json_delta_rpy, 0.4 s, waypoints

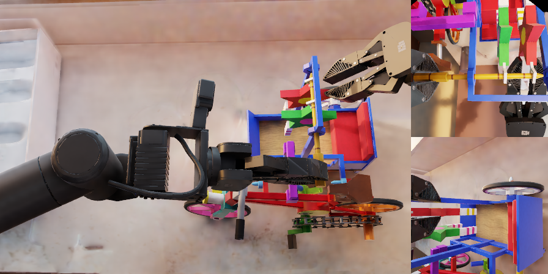R 477 -169 227, -2 64 -76, -100 -2 1, 22. L 326 -125 260, 1 -97 -26, 0 -26 97, 14. Camera 159 0 909, 32 6 -94, 2 -100 -6

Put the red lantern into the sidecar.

{"right": {"position": {"x": 1.1, "y": -22.8, "z": 27.0}, "rotation": {"roll": -0.1, "pitch": -0.2, "yaw": -0.3}}, "left": {"position": {"x": 4.1, "y": -0.3, "z": 0.2}, "grip": 0.00}}
